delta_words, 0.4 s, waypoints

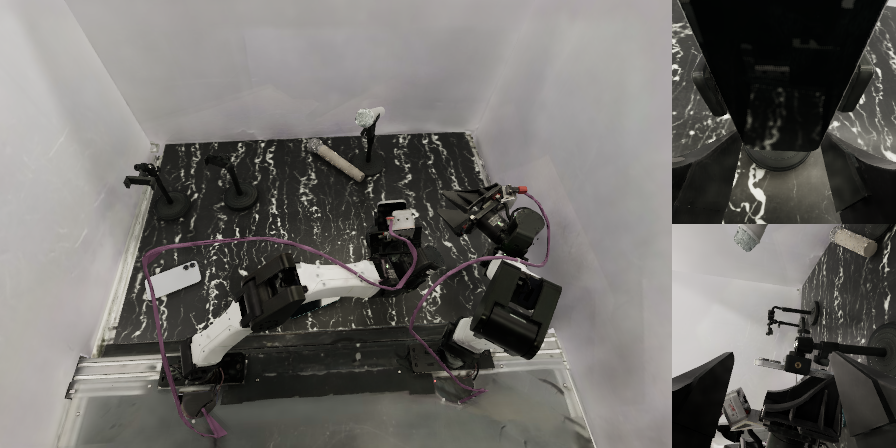R 276 708 510, -58 1 81, 13 99 8, 90. L 146 803 477, -6 20 98, 99 -9 8, 71. Camera 928, 0 85 53, 100 0 0

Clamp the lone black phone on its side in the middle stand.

R right 0 tipaway 0 L left 39 down 6 near 2 tipnear 2 cw 2 tipleft 24 close 41
